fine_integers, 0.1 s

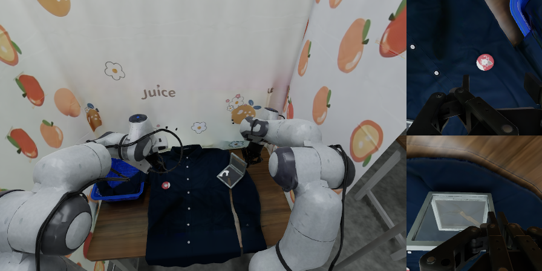R 578 -321 104, -20 27 -94, -76 -65 -3, 7. L 516 159 206, 0 0 -100, 57 82 0, 70. Camera -118 -60 1069, 70 -3 -71, -7 -100 -3
57759,-32107,10403,-26721,12217,4499,689,51617,15853,20577,9442,29930,-20,7037

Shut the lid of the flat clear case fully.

55949,-32048,10751,-27807,12868,2047,0,51605,15860,20585,9442,29926,-14,7037
